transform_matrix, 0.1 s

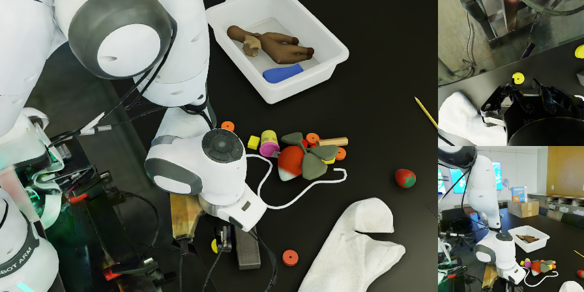R 388 -59 29, -1 2 -100, 35 94 1, 52. Camera 160 -499 1048, 27 52 -81, 89 -46 0
matrix: -0.938 0.345 -0.005 0.388 0.345 0.938 0.015 -0.059 0.010 0.012 -1.000 0.029; gripper: 0.052

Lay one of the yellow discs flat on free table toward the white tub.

matrix: -0.939 0.344 -0.005 0.382 0.344 0.939 0.000 -0.067 0.004 -0.002 -1.000 0.028
